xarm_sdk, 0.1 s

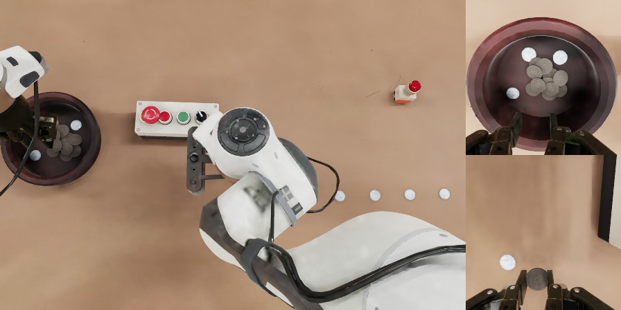R 382 -139 41, -2 -1 -100, 100 3 -2, 28. L 431 262 113, -22 -2 -97, 4 -100 1, 38. Camera 267 -113 892, 18 -2 -98, 2 -100 2
right.set_servo_cartesian([382.4, -139.3, 41.4, -178.8, 0.3, 91.9])
right.set_gripper_position(271)
left.set_servo_cartesian([431.4, 261.7, 112.7, 179.2, 12.9, 2.3])
left.set_gripper_position(364)

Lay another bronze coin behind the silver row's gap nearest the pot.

right.set_servo_cartesian([385.9, -129.2, 36.3, -180.1, -0.1, 91.9])
right.set_gripper_position(3)
left.set_servo_cartesian([440.2, 259.1, 109.0, 180.1, 12.8, 1.9])
left.set_gripper_position(365)
